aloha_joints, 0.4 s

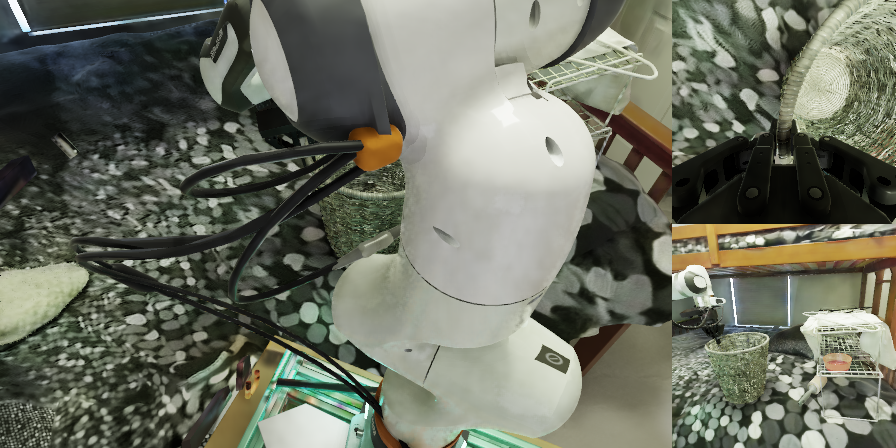R joints -8 -9 55 -136 -4 130 15, 342 334 281, 9 -14 -99, 55 -82 17, 14. Camera -262 7 857, 61 27 -74, 41 -91 0
[-0.134, -0.161, 0.963, -2.375, -0.063, 2.261, 0.267, 0.16]

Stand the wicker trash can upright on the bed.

[-0.132, -0.165, 0.963, -2.377, -0.059, 2.262, 0.265, 0.70]
